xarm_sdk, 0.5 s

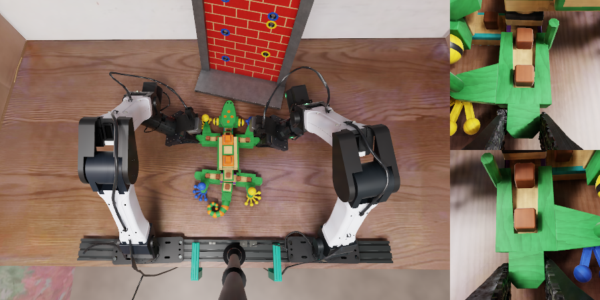R 332 -83 30, -1 63 -78, 100 -3 -3, 22. L 343 122 37, -7 -71 -70, -100 6 4, 21. Camera 0 21 873, 34 1 -94, 0 -100 -1
right.set_servo_cartesian([332.2, -82.8, 29.9, -177.7, -38.8, 86.8])
right.set_gripper_position(202)
left.set_servo_cartesian([343.2, 122.3, 37.1, 176.5, -45.5, -91.0])
left.set_gripper_position(193)

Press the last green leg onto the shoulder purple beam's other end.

right.set_servo_cartesian([317.9, -67.4, 29.3, -176.4, -38.1, 76.6])
right.set_gripper_position(99)
left.set_servo_cartesian([360.4, 132.0, 36.7, 179.0, -45.2, -101.2])
left.set_gripper_position(95)
